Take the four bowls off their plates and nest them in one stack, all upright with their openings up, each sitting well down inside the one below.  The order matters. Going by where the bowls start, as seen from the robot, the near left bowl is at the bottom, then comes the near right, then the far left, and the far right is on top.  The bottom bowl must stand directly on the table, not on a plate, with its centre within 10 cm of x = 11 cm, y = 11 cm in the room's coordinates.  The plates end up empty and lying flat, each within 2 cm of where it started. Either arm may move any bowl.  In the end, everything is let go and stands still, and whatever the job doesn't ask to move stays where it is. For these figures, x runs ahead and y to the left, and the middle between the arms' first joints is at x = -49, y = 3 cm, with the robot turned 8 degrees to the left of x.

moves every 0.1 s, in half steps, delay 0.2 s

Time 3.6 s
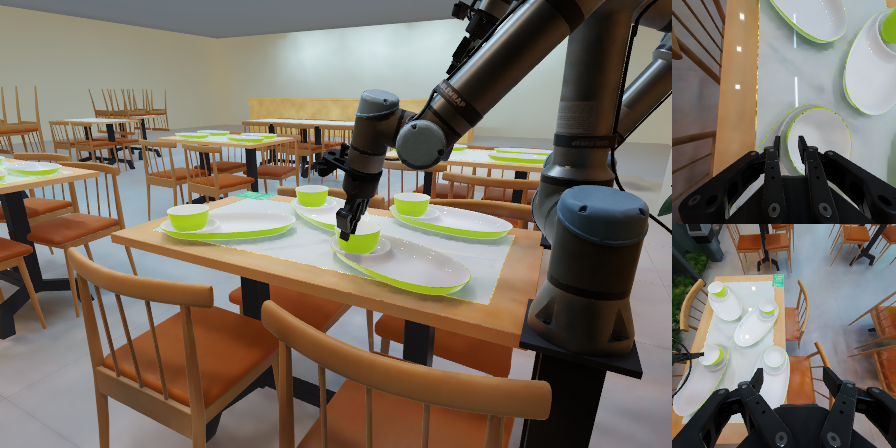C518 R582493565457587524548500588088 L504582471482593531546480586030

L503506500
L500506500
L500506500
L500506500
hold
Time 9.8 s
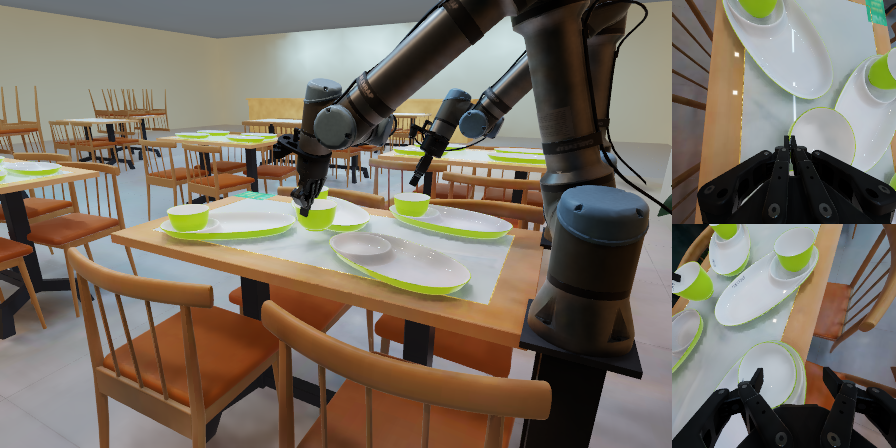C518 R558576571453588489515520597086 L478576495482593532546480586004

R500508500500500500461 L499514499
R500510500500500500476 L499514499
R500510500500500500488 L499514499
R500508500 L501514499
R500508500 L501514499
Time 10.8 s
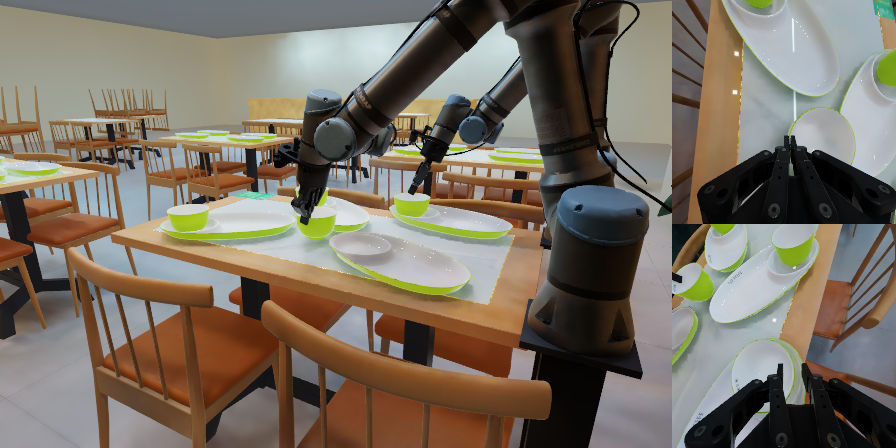C518 R558581571454588489515520597031 L478581495482593532546480586004

R500504500 L501508499
R500504500 L501508499
R500504500 L500508500
L500506500
R499502501 L500506500
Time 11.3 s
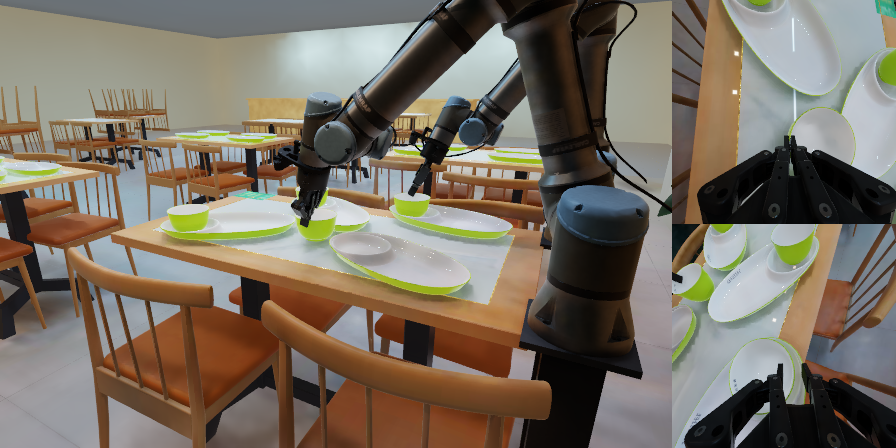C518 R558582571454588489515520597031 L478583495482593532546480586004

R499504501 L500506500
R500504500 L501508499
R500504500 L501508499
L501508499
R499504501 L499508499
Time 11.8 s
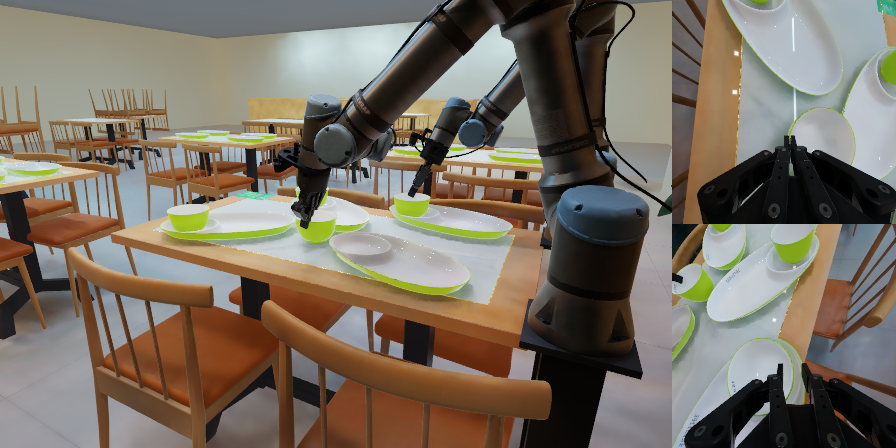C518 R558582571454588489515520597031 L478584495482593532546480586004

R500504500 L500508500
L500506500
hold
hold
hold
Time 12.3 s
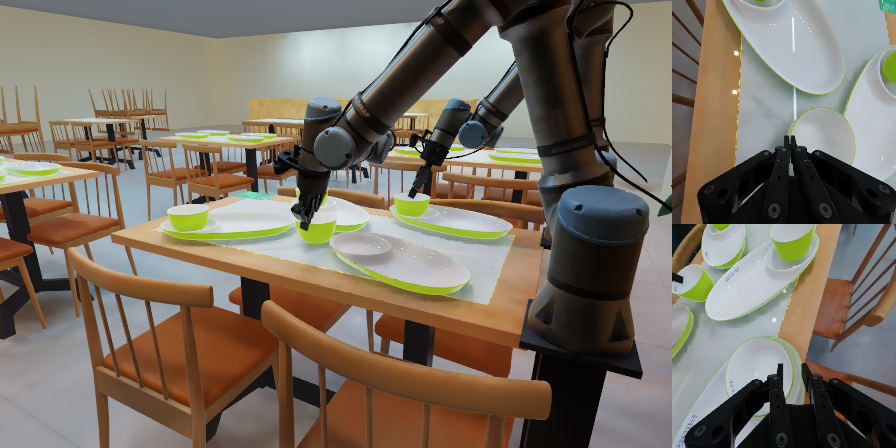C518 R559583571454588489515520597031 L478585495482593532546480586003

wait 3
R500500500500500500470 L499500499499500501527
R499500499500500500470 L499500499500500503527
R499498499500500500472 L500498500500500500527
R500498500500500500487 L501498501500500500515
R500498500500500500495
R499498501500500500495
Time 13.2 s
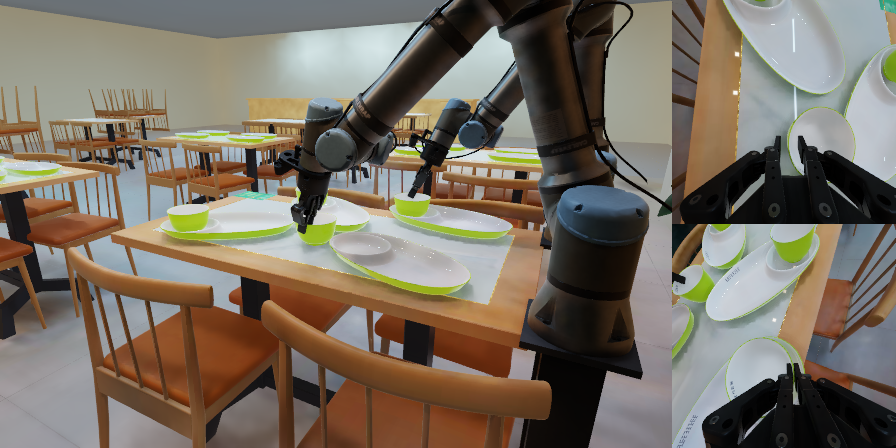C518 R558583571454588489515520597006 L478585495482593531546480586030

R499486501500500500495 L500488500
R499474501 L500480500
R500464500 L500472500
R500464500 L499472501
R499464501 L500472500
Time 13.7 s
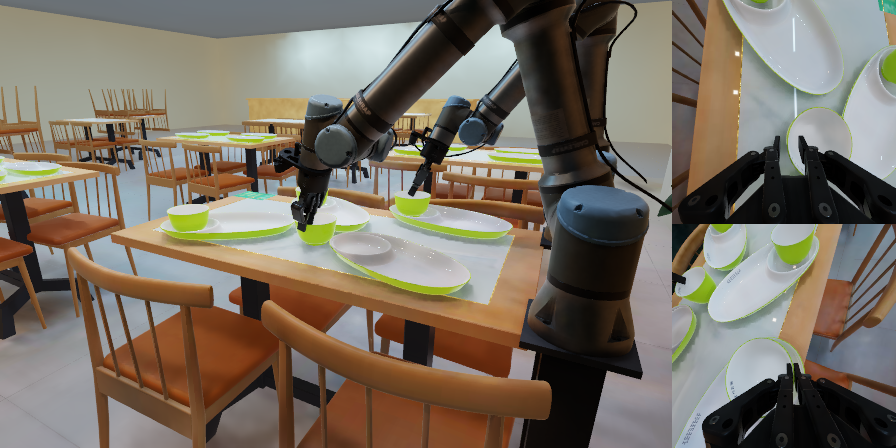C518 R558580571454588489515520597006 L478583495482593531546480586030

R499464501 L500472500
R499464501 L499472501
R499468501 L497474500
R499480501 L497484500
R499492501 L500492500
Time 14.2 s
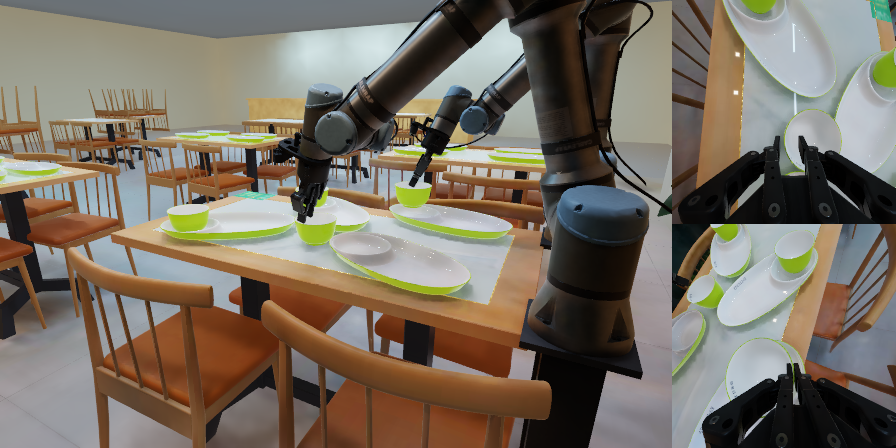C518 R558572571454588489515520597006 L478577495482593531546480586030

L499496501
hold
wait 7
L493498502
L470496508
L438492516501500501500
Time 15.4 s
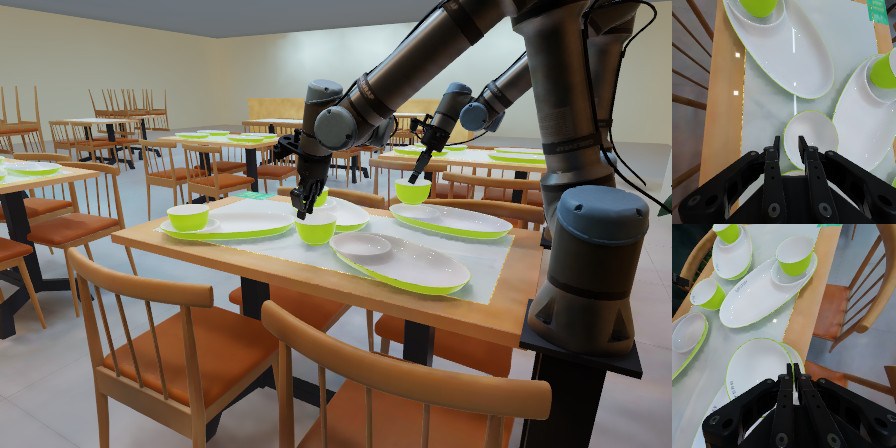C518 R558571571454588489515520597006 L478576495481593531546480586030

L404492525503500503500
L379490531504500504500
L361490536503498506500
L347494536503498506500
L337498535503498506500
